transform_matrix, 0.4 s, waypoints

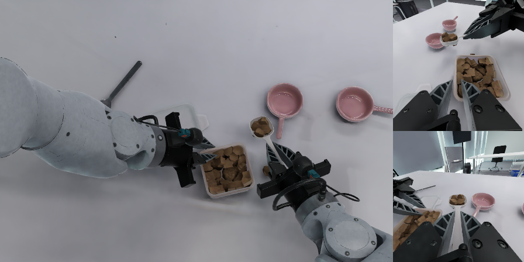R 408 -181 79, 79 44 -43, 44 -89 -10, 9. L 395 -64 45, 23 -67 -70, -94 -33 1, 16. Camera 127 -64 978, 32 3 -95, 10 -99 0
right matrix: 0.427 0.443 0.788 0.408 0.107 -0.890 0.442 -0.181 0.898 -0.104 -0.428 0.079; gripper: 0.009
left matrix: 0.241 -0.943 0.229 0.395 -0.661 -0.332 -0.673 -0.064 0.711 0.011 -0.704 0.045; gripper: 0.016

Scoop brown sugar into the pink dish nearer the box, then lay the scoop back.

right matrix: 0.453 0.471 0.757 0.468 0.089 -0.869 0.487 -0.224 0.887 -0.152 -0.435 0.065; gripper: 0.000
left matrix: 0.238 -0.943 0.232 0.396 -0.663 -0.333 -0.671 -0.059 0.710 0.006 -0.704 0.060; gripper: 0.017
